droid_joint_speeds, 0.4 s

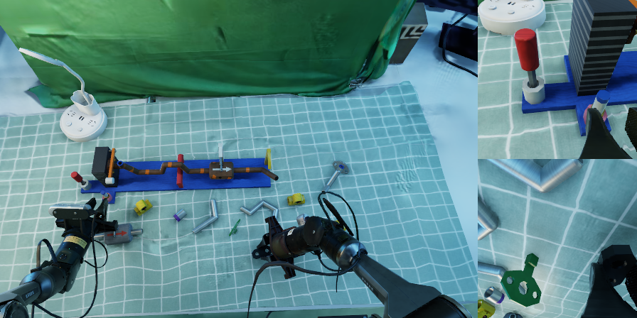R joints 26 85 -36 41 40 64, 197 -110 48, 0 46 -89, -95 -28 -15, 23. L joints 13 87 -14 28 -45 -11, 330 318 64, 87 -9 -48, -10 -99 0, 26. Camera 48 -27 902, 43 -3 -90, -3 -100 2

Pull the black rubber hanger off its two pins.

[-0.01, 0.19, 0.03, 0.09, -0.07, -0.10, 0.89, 0.00, 0.00, 0.00, 0.00, 0.00, 0.00, 0.74]
